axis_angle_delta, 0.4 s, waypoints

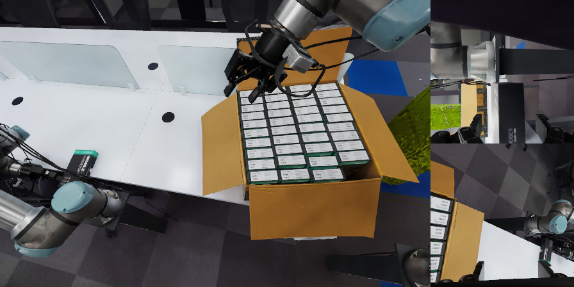R 277 63 505, -28 50 -82, -32 76 57, 71. L 93 918 31, 0 -98 -20, 0 20 -98, 71. Camera -62 20 879, 46 18 -87, 19 -98 -10

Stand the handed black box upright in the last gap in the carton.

right position: 0.0 0.0 0.0; gripper: 7.1
left position: 0.0 -5.1 -1.0; rotation: 0.88 -0.17 -0.45 0.3; gripper: 7.2
